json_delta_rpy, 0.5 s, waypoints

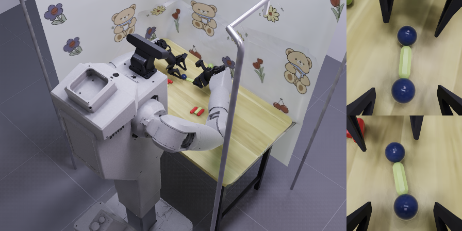R 677 150 47, 0 72 -70, 100 0 -1, 74. L 656 250 50, 18 -65 -73, -96 -29 2, 74. Base. Camera -739 -857 1808, 49 41 -77, 65 -76 0

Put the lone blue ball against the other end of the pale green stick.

{"right": {"position": {"x": 1.4, "y": -9.5, "z": 43.0}, "rotation": {"roll": 0.1, "pitch": -0.2, "yaw": 0.0}, "grip": 0.83}, "left": {"position": {"x": -2.4, "y": 10.1, "z": 41.0}, "rotation": {"roll": 0.1, "pitch": -0.1, "yaw": 0.0}, "grip": 0.84}}
